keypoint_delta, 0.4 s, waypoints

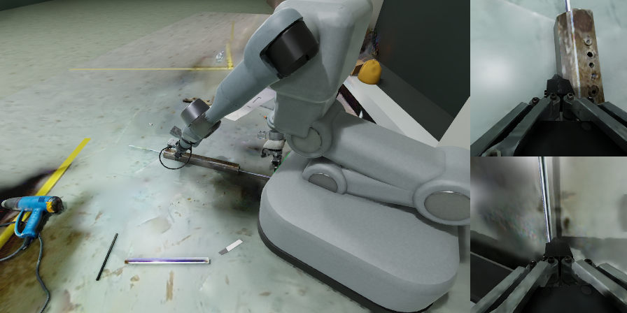R 214 856 875, 6 94 -34, 33 30 89, 0. L -330 861 1021, -44 84 32, 37 -15 92, 0. Camera 877, 0 63 77, 100 0 0

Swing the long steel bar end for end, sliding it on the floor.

R497499493501502501502501501 L501501502500498502499498502
